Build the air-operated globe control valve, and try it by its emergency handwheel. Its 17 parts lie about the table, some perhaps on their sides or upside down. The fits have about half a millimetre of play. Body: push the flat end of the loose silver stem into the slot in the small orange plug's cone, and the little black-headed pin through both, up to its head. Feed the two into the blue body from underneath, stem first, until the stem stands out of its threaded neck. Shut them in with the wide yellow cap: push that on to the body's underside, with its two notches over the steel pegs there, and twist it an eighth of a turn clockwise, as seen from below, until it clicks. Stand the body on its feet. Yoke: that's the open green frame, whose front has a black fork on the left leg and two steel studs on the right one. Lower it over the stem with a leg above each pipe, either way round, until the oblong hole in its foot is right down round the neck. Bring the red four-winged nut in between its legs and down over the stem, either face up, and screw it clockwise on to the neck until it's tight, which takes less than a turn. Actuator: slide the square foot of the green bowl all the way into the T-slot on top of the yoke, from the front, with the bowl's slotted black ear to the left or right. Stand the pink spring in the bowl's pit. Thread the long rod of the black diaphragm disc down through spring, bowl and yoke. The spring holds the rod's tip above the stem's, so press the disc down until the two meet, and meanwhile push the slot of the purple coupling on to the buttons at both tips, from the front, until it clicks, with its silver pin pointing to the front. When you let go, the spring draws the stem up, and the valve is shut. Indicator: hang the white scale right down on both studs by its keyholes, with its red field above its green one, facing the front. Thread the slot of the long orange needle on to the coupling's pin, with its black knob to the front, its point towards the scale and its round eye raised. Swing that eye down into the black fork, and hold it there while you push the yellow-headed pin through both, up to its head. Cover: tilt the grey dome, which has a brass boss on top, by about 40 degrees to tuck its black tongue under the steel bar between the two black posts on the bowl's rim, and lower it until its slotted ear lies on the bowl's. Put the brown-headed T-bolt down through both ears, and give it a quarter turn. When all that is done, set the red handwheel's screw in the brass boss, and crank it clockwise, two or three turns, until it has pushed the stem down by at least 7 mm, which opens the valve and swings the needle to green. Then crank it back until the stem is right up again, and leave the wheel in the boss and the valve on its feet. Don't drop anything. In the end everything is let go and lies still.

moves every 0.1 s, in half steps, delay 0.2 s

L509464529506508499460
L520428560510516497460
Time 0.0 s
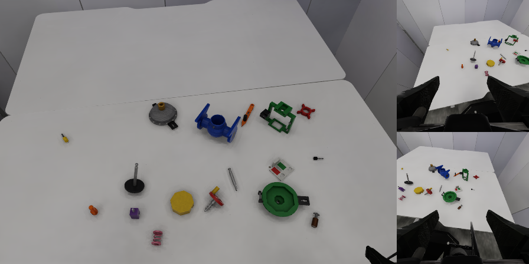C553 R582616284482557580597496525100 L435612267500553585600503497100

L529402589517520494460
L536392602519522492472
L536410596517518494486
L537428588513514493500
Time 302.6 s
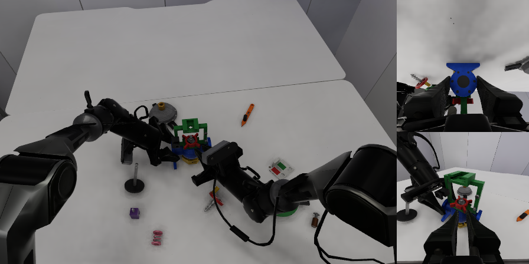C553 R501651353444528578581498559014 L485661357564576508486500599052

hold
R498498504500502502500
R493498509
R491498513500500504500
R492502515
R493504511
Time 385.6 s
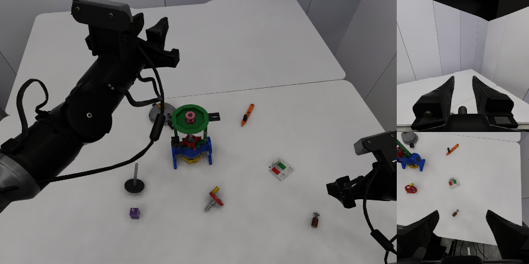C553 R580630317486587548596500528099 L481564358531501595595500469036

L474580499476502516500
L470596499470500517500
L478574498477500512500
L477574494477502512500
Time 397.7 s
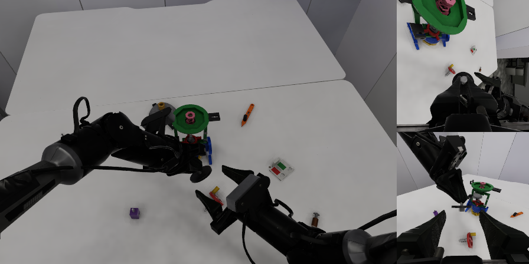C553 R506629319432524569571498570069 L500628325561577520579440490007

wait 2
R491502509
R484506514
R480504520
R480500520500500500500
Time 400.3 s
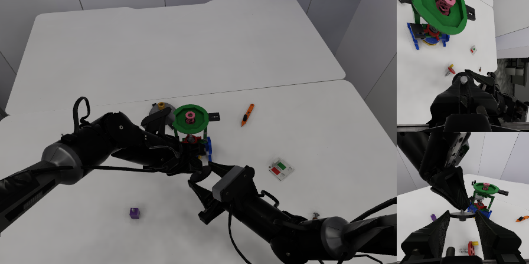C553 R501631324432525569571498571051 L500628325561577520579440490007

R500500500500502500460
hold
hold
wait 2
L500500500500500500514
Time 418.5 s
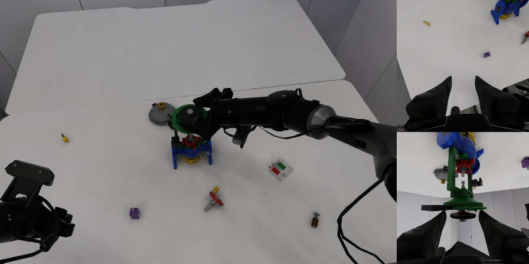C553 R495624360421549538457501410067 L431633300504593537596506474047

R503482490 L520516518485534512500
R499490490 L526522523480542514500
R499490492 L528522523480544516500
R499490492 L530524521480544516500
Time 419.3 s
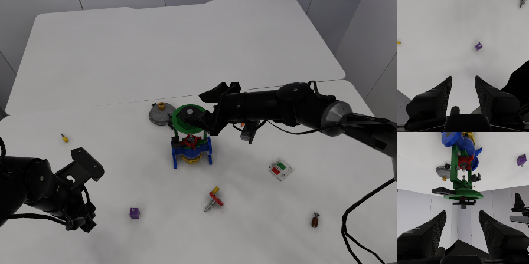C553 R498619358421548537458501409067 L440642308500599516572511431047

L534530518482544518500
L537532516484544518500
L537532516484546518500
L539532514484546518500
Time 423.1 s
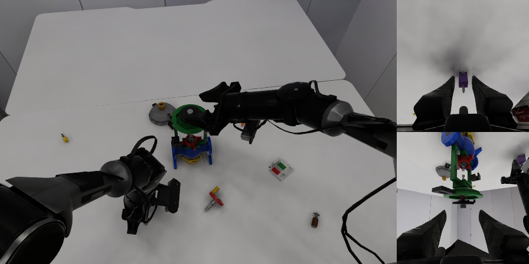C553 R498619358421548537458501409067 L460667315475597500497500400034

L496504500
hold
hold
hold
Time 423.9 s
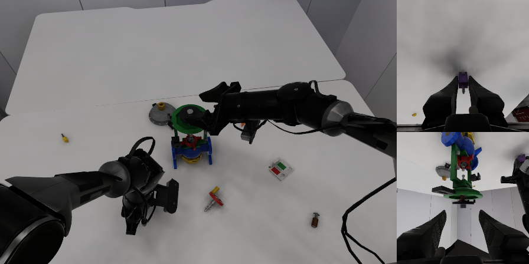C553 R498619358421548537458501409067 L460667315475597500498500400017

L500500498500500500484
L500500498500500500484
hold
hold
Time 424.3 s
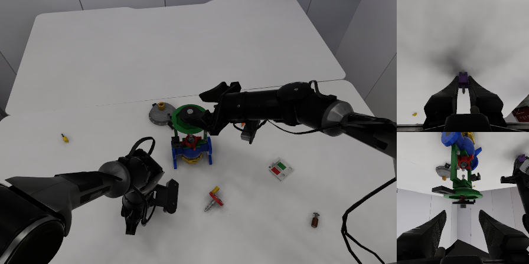C553 R498619358421548537458501409067 L459667315475597501497500400017

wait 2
R494496497511492495460 L504470498
R488492495521482488460 L508440499
R488492495521482488460 L508444499
R486490495526478487466 L536446502508500485490
R483490494528474485480 L562450500513500471490
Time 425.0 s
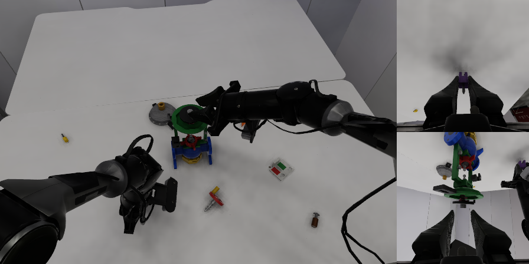C553 R498618358421549537461507408027 L459664315474597501498500400017

R485492494523478488500 L558460500511500473490
R483496492524478486500 L564460501513498469490
R481500490528474483500 L570454499516498465490
R483500492524478486500 L560460500513498471490
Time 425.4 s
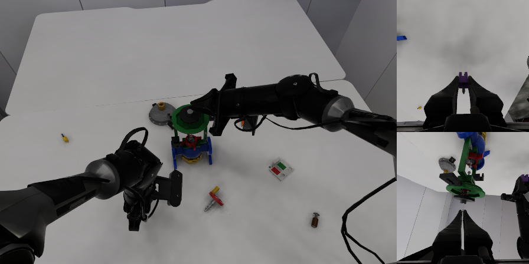C553 R497616358420549534473522406000 L466656314486599506501506400017

R483500492526476485500 L564454499515498469490
R483500494528474483500 L569448497516498465490
R485502494524478486500 L559454498513498469490
R486502495526478485500 L561448498513498467490
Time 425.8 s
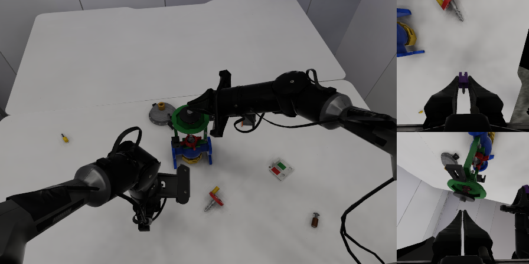C553 R495615357420551532485535407000 L474651314499599513504513401017

R485502492528474483500 L565442497516496463490
R486502495524478484500 L555450498513498469490
R486500495526476485500 L561444496516496465490
R486500495530474483500 L567438495516494461490
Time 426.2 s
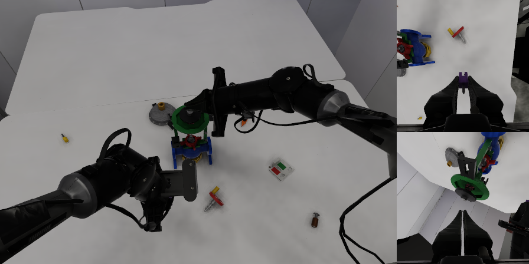C553 R494615356420553529499547412000 L482644313516597521509519402017

R488502497524480486500 L553450495513496469490
R488502495526478485500 L555450498511494467490
R486504495528474481500 L561448496512490461490
R486502497535470477500 L571450497513486455490
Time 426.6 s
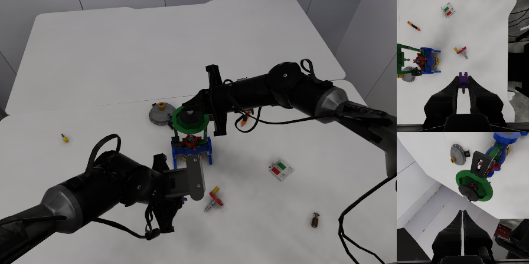C553 R493614355421555528512558419000 L490637312530591528515524404017

R488502497537468478500 L573454498511482451490
R490502497539468478500 L566472503509474455490
R490504497539466476500 L559486508507470456490
R490504499537466476500 L547506513504464460490
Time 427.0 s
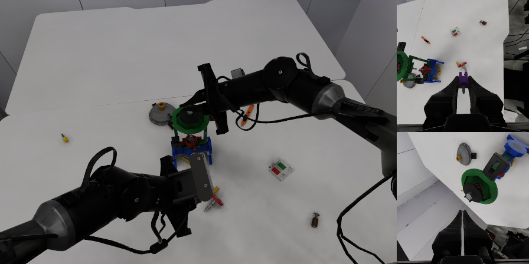C553 R492613355423559525532570436000 L501632311548580537530524408017

R492504499537468476500 L536526518502460464490
R494504501537468476500 L532534523500458466490
R494504503539468476500 L531530529502458466490
R494504503539468476500 L532516540506460464490
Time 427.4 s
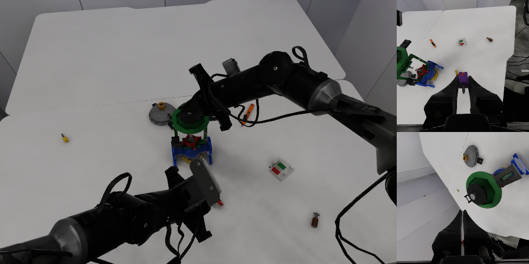C553 R492613354426563523550575457000 L507637312553570548552518416017

R496506504537468476500 L529506549508460465490
R495506506537468474500 L524498559509458467490
R497506506537468474500 L517494566513458471490
R497508508537468474500 L508488573515456473490
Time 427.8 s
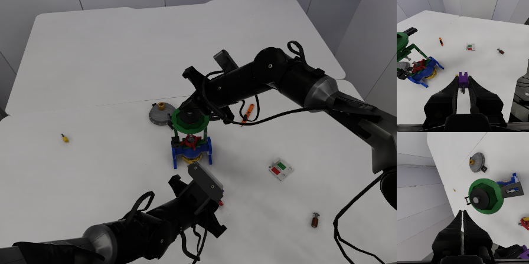C553 R492613355430567524563574478000 L510642317552562559569511428018

R497508508535468473500 L506482581517456474490
R499510510535468473500 L499480584519456476490
R499510510535468471500 L495480584520454478490
R501512512535468471500 L488482579520454482490
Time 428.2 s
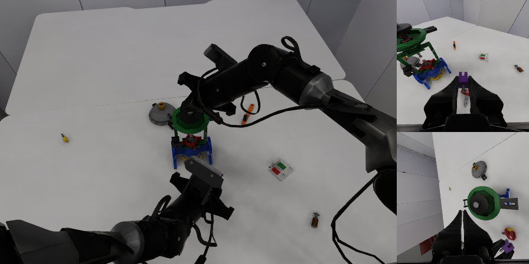C553 R492614356435572525574567502000 L510644328543552574585506447018

R501512512533468471500 L480484574520454484490
R501514514533468469500 L475490570520454486490
R501512514531468469500 L469492563519454488490
R499510510522476478500 L480490542515468492490
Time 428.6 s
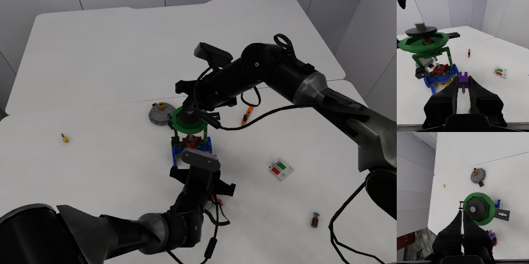C553 R493615357441576527581553526000 L507644340526541587596502471018

R501508510520478480500 L480490534513470495490
R501508512520480482500 L481492530512472497490
R499508512522480482500 L481494530512472497490
R497506510516484486500 L486492521510480497490
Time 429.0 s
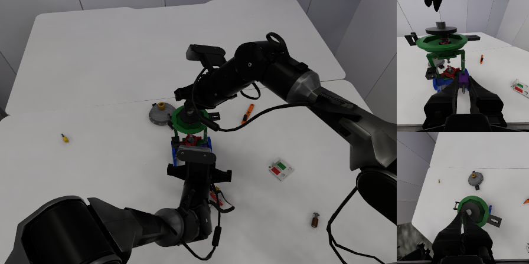C553 R494617359447580529582539542000 L502645347509535593599500490018

R495504508511490491500 L488492517510484499490
R495502506506494497500 L490492515508484499490
R494502503504496498500 L489492513508484499490
R494500503 L489492513508484499490
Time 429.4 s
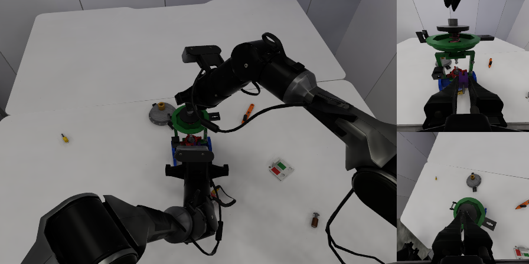C553 R495617360450581530581531550000 L498647350498531595600500503018

R494502503 L491492511508484499490
R494500501 L491492511508484499490
R496500502 L493492509506488499490
R498498502 L499490508504492498490
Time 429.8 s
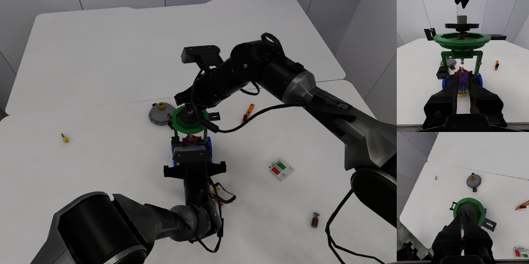C553 R494618360450581530580530551000 L495648352489529595599500511018

L503488506
L506488505
L506488505
L506488505
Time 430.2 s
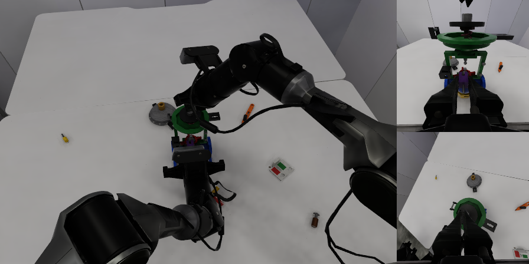C553 R494618360450581530580530551000 L494648352487528595599500514018

L506488505
L506490503
L504494500
hold
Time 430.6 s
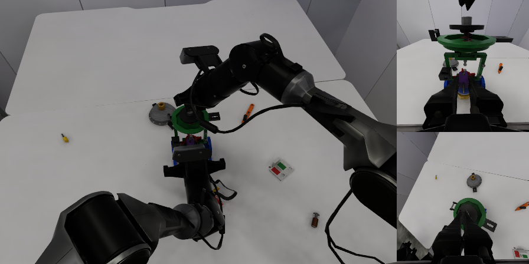C553 R494618360450581530580530551000 L495647353486527595599499515018

hold
hold
R500506502
R500512502502502500500
R500518500
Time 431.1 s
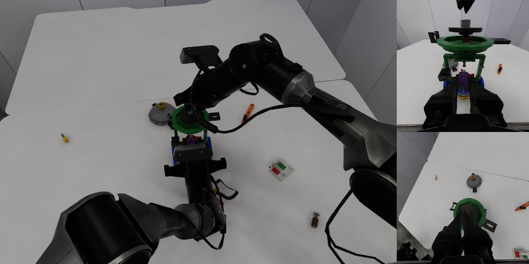C553 R494618360450581531580530552000 L495646353486527595599499515018

R502524498
R502518496
R502510496
R502506496
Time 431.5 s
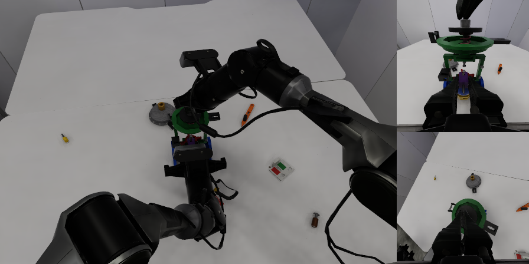C553 R494621360450581532581529551000 L495646353486527595599499515018

R502508496
R503510494
R503514494
R505516494
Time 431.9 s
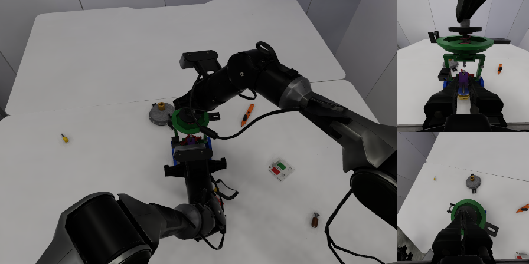C553 R494621361450580533581529551000 L495646353486527595599499515018

R505518494
R507520495
R507522493
R507526493494500497500
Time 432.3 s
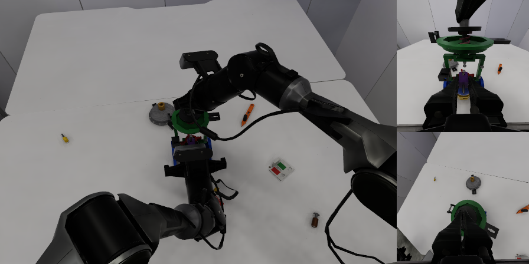C553 R493621361449579534580529552000 L495646353486527595599499515018

R507528493494500497500
R507530493494500497500
R507532493492500495500
R507534493492500495500
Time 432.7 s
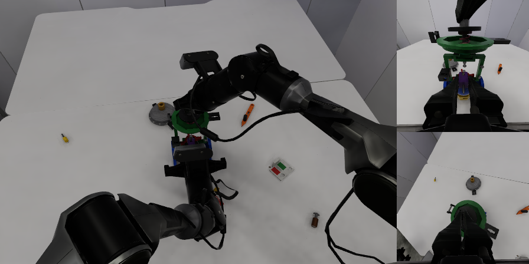C553 R493621361449578535580529553000 L495646353486527595599499515018

R507536491492502495500
R507536491490500495500
R507534491490500495500
R507532491490500495500
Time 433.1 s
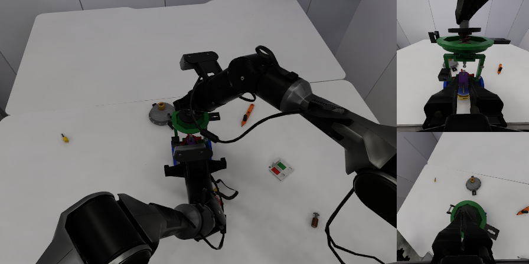C553 R493621361449578536580529553000 L495646353486527595599499515018

R509534491490500495500
R509534491490500495500
R509534491490500495500
R505528490492500495500
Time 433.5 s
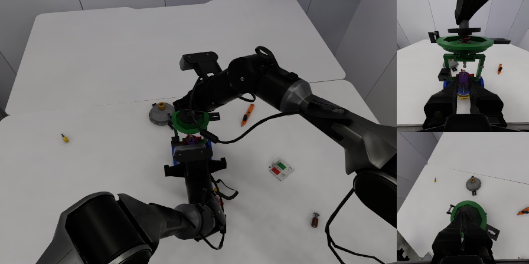C553 R493622361449578535580529553000 L495646353486527595599499515018

R503520492492500497500
R503516494494500497500
R503514494
R503510494
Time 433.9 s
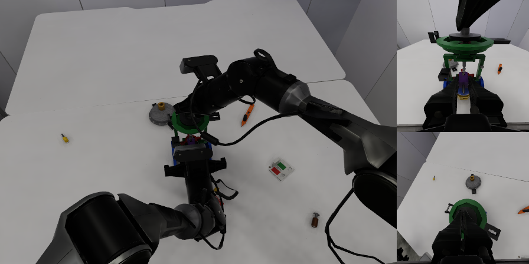C553 R493624361449579534580529552000 L495646353486527595599499515018

R502508496
R502506496
R502506498
R502504498
R502504498
R502504498
R502504498
R502504498
R502504498 L501500506502502502490
R502504498 L501500512
R502504498 L501500514502504504490
R502504498 L501498512
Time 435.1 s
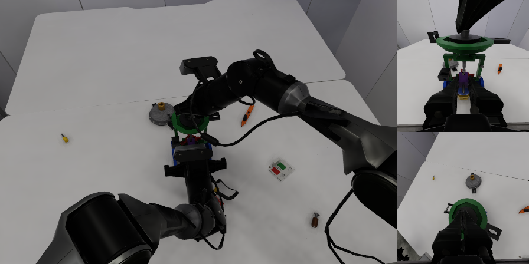C553 R493624361449579534580529552000 L495647353486527595599499515018

R502504498 L501498510
R502504498 L499498508
R502504498 L499500506
R502504498 L499500506
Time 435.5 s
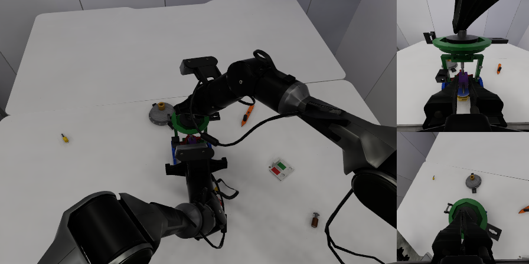C553 R493624361449579534580529552000 L496647353487526596599500513018

R502504498 L500500504
R502504498
R502504498
R502504498
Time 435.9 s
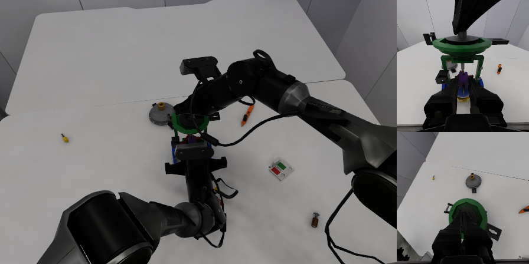C553 R493624361449579534580529552000 L496646354487525596599501513018

R502504498
R502504498
R502504498
R502504498 L498500502502498500490
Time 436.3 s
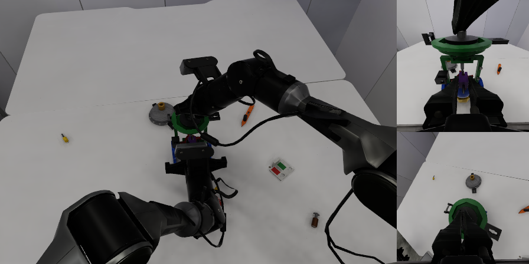C553 R493624361449579534580529552000 L496646354488526596599501512018

R502504498 L496500504
R502504498 L495498506
R502504498 L495496508
R502504498 L497496508
R502504498 L499496508
R502504498 L499496508
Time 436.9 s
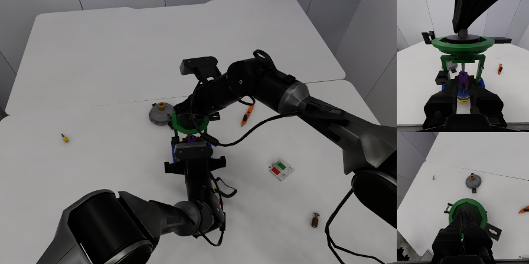C553 R493624361449579534580529552000 L495647355487526596599501513018

R502504498 L499498510
R502504498 L501498506
R502504498 L502500504
R502504498
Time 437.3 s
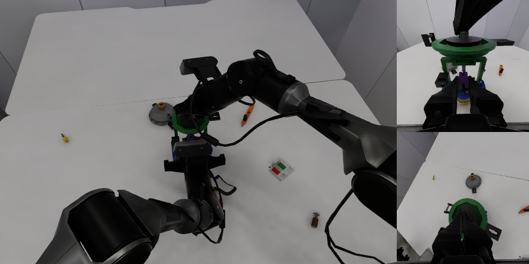C553 R493624361449579534580529552000 L495646356487525596599501513018

R502504498
R502504498
R502504498
R502504498
R502504498
R502504498
R502504498 L500500504
R502504498 L499500508
R502504498 L499500508
R502504498 L499498508
